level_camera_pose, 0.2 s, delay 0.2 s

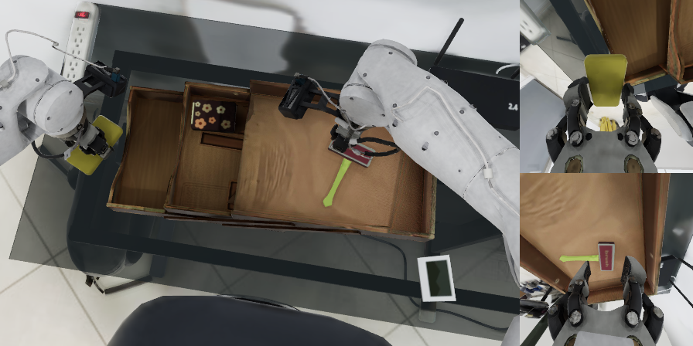R 154 889 293, -5 100 3, 46 0 89, 57. L -313 916 282, 0 100 1, 84 0 -55, 55. Camera 1068, 0 97 24, 100 0 0
R539722323495600503546500589057 L422729321500600501584500445055

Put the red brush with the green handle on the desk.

R539733323495600503546500589056 L422729321500600501584500445014
